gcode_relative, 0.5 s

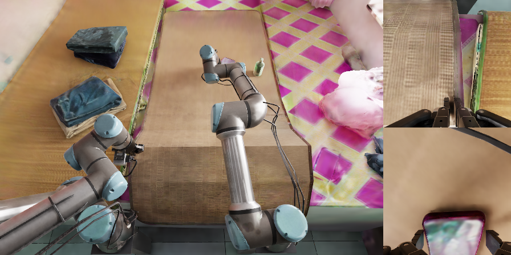R 969 -180 20, 46 -33 -82, 59 81 0, 88. L 295 258 175, 18 0 -98, 2 100 1, 9. Camera -141 -6 1053, 54 1 -84, -1 -100 -1

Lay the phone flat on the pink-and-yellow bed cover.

T1 G91 G1 X0.2 Y0.0 Z-1.8
T2 G91 G1 X0.0 Y0.0 Z0.0 A0.1 B-0.1 C0.0 S0.1
